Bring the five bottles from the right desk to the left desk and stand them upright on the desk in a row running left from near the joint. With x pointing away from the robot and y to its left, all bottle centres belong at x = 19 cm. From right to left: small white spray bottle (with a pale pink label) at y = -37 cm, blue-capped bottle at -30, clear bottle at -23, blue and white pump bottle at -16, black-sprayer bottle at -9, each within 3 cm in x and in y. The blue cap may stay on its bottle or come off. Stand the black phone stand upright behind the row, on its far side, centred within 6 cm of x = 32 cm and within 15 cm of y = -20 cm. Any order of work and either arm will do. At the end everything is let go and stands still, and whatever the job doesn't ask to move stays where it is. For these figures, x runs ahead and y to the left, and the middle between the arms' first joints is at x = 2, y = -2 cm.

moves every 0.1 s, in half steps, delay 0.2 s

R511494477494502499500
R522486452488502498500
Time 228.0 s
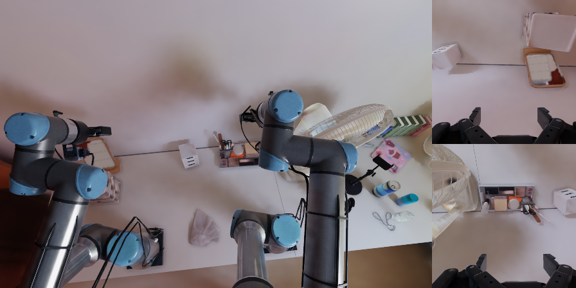C561 R535664371496586551400500493087 L386666357495587549401501489087

R545470399476506499500
R563456353464508497500
R577446310452512498500
R585440281442516498500
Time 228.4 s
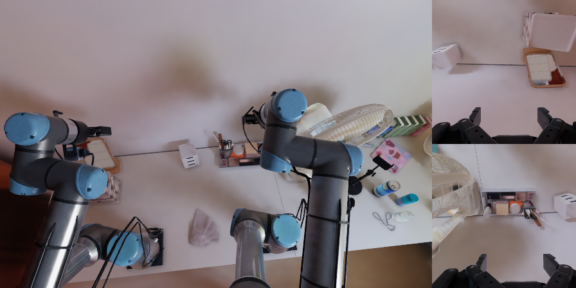C561 R537663367497588548400500494087 L386666357495587549401501489087

R595450280435520502500
R604460288433522503500
R625486317433522505500
R646506341435522506500
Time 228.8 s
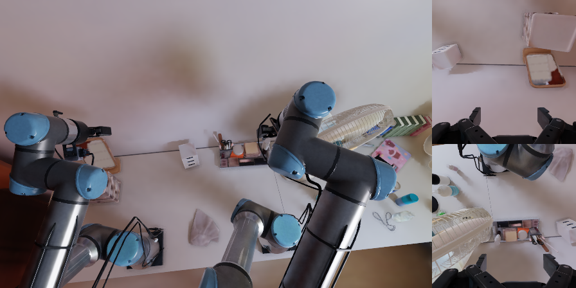C561 R550656341501597525400501501087 L386666357495587549401501489087

R668532374443520507500
R688552399451518508500
R698566421461516507500
R702578435469516508500
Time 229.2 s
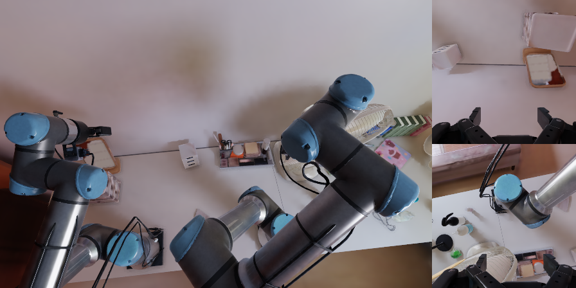C561 R567657322501600498401501510087 L386666357495587549401501489087

R703586446477514505500
R702592454481514504500
R701598459488514502500
R698602465492514503500
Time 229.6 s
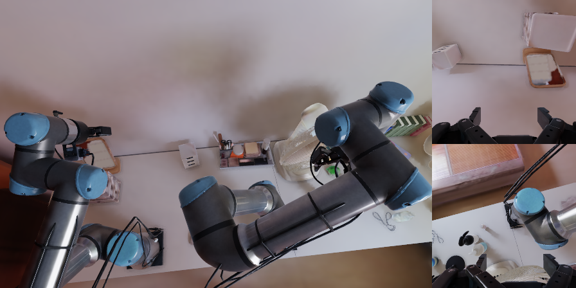C561 R591665314498599484401500517087 L386666357495587549401501489087

R698606467496512501500
R695610471500512502500
R695612473502512500500
R693614475504512499500
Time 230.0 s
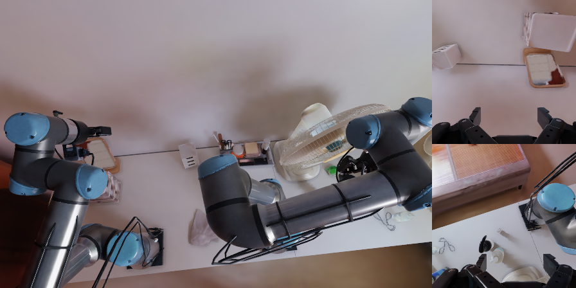C561 R616677310496598480402500522087 L386666357495587549401501489087

R693618477506512499500
R690620478508512497500
R690620478510512497500
R690622478510512497500
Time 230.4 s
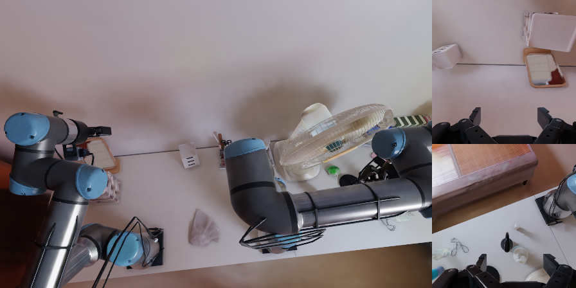C561 R639690307495598482404500527087 L386666357495587549401501489087

R690622478513512496500
R690624478513512496500
R690622478513512496500
R691622476513512496500
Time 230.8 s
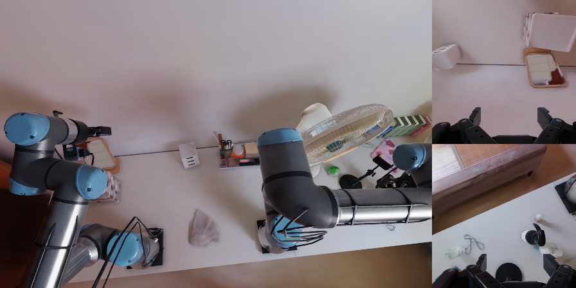C561 R662705305495599487405500532087 L386666357495587549401501489087

R678614477513510496500
R668608477513510496500
R654600478513508496500
R644592478511508495500
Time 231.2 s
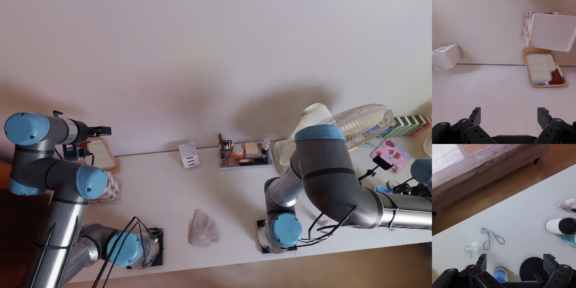C561 R684719302497600492407500536087 L386666357495587549401501489087

R625580482511508495500
R611570482509506495500
R591558486506506497500
R574548487506504497500
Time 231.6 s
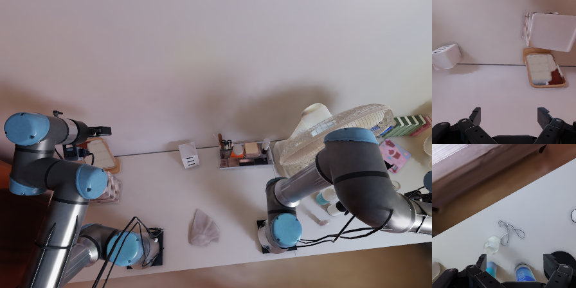C561 R700729300498600496408500539087 L386666357495587549401501489087

R552532491
R533520494
R519512496
R510506497
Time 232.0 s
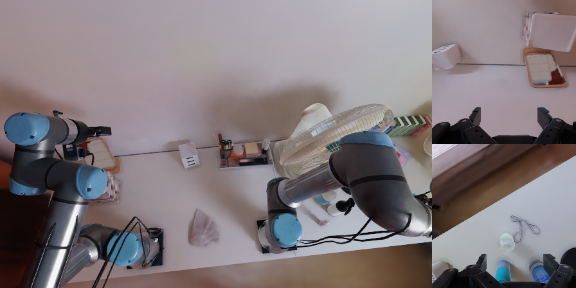C561 R711736298500600500409500541087 L386666357495587549401501489087

R506504499
R504502499
hold
hold
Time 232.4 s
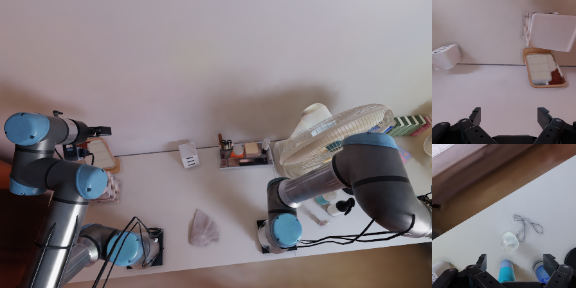C561 R713737298500600500409500542087 L386666357495587549401501489087

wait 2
R498514500
R498530500
R498558500
R498582498
R498600498
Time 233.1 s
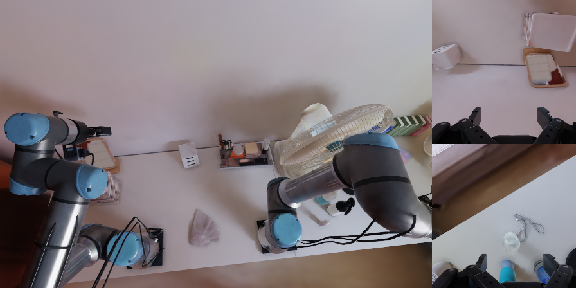C561 R713738298500600500409500542087 L386666357495587549401501489087

R498610498
R498606498500500500476
R498598500500500500476
R498580500500500500476
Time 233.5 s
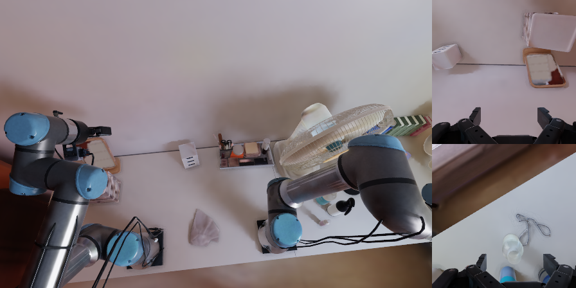C561 R713749298500600500409500542087 L386666357495587549401501489087

R498566500
R498544500500500502460
R498528500500500502460
R498516500500500502460
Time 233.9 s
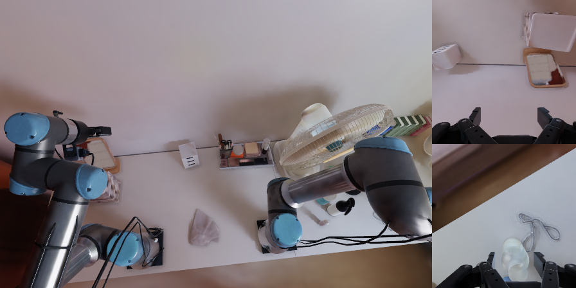C561 R713759298500600500409500542063 L386666357495587549401501489087

R498510500500500500460
R498506500500500500460
R498504500500500500460
R496504499500500500460
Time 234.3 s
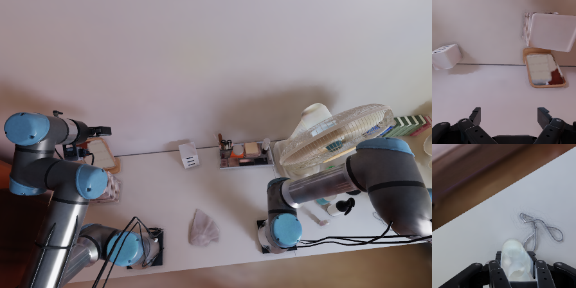C561 R714762298500600500409500542043 L386666357495587549401501489087

R496504499500500502460
R496504499
R496504501
R496504499
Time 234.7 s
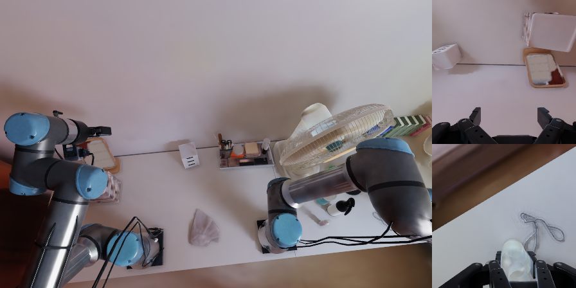C561 R714762297500600500409500541043 L386666357495587549401501489087

R496502501
R488478500
R482452500
R447402501500498502490
R419356502498496500490
R376328504498492500490
R342316508496490499490
R319320511496488499490
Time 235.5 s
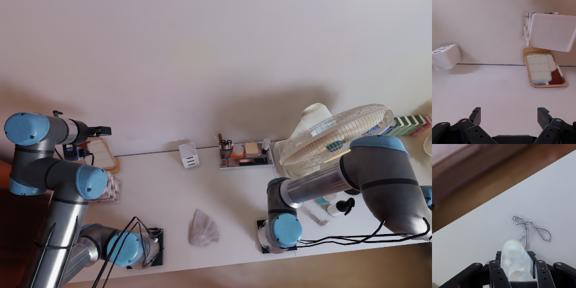C561 R709753298499600500409499541042 L386666357495587549401501489087

R307328513496488501490
R304344517496488501490
R304356521494488501490
R305366523494486501490
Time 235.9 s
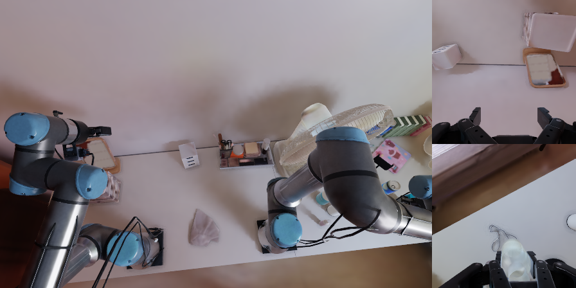C561 R689731299499600498407500537042 L386666357495587549401501489087

R305374525494486501490
R303382525492486503490
R301388525492486503490
R297394524490486503490
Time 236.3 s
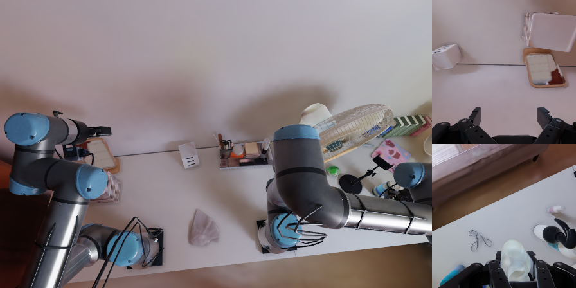C561 R666714301499600496405500532042 L386666357495587549401501489087

R295400524490486503490
R292406521488486502490
R290412517486486502490
R287420513485484504490
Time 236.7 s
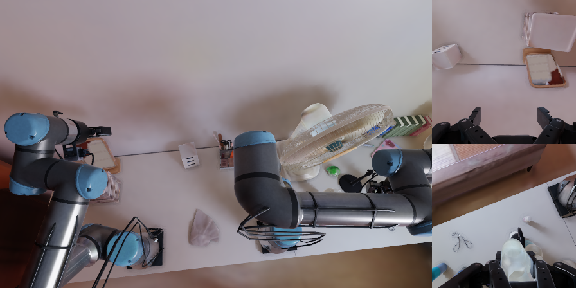C561 R642701304498600492403500526042 L386666357495587549401501489087

R283426508485484504490
R282436504486482502490
R278442499486482502490
R276458499488480500490
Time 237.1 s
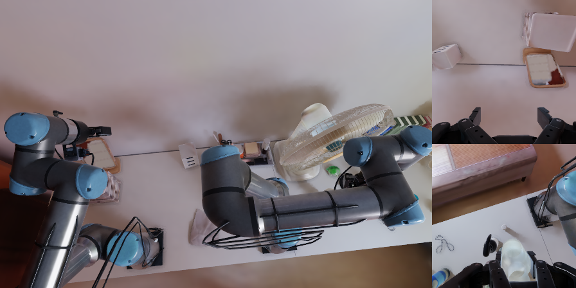C561 R616691306497599486402500520042 L386666357495587549401501489087

R276470497490480501490
R278496501496476499490
R281518506502474498490
R292556517510470499490
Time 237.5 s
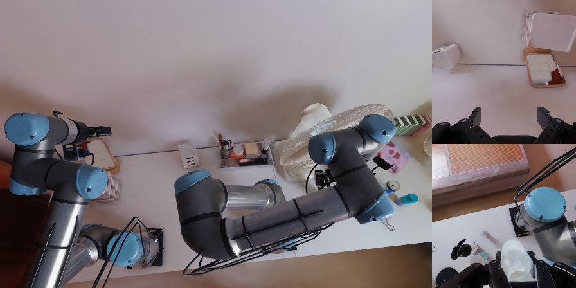C561 R590686307497598481401500512042 L386666357495587549401501489087

R303588527518466500490
R326624538524464501490
R343650548528460502490
R364672551526460503490
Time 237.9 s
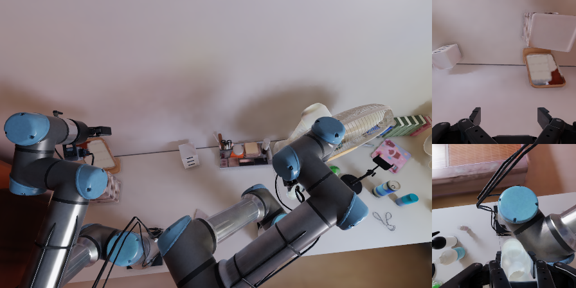C561 R565691310500599483400500500042 L386666357495587549401501489087

R378686551524458503490
R391696544520458505490
R400702537516458504490
R414696527510462503490
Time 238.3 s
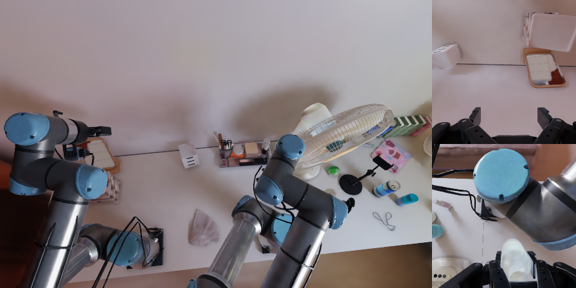C561 R549711316501600494401500483042 L386666357495587549401501489087

R425688519506466503490
R438674510504470502490
R449664505502476500490
R461644503502482500490
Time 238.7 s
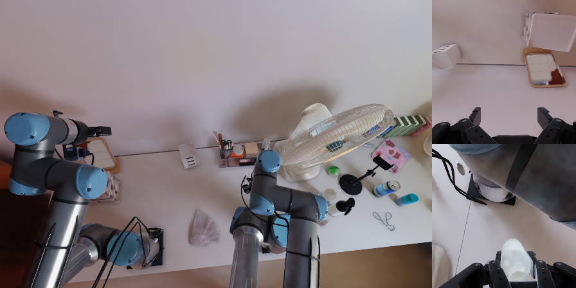C561 R539732321500600499405500469042 L386666357495587549401501489087

R472626500500486500490
R480604497500490500490
R488586498500494500490
R492558497
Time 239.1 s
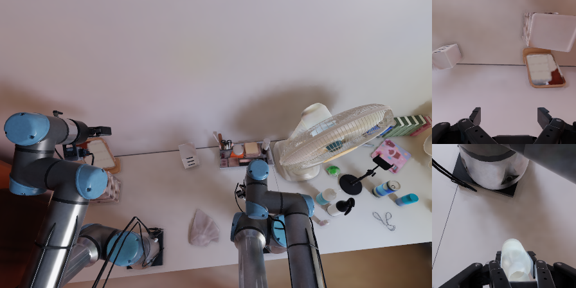C561 R533752322500600500409500459042 L386666357495587549401501489087

R496536498
R498520498
R498510498
R498504500
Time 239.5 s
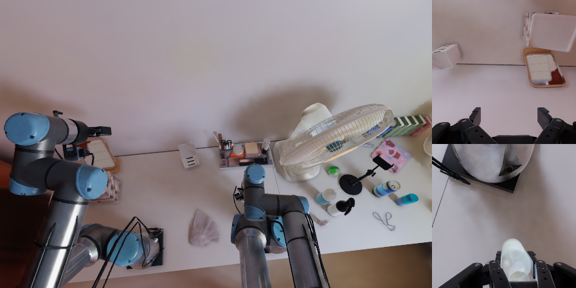C561 R532761322500600500410500457042 L386666357495587549401501489087

hold
hold
hold
hold
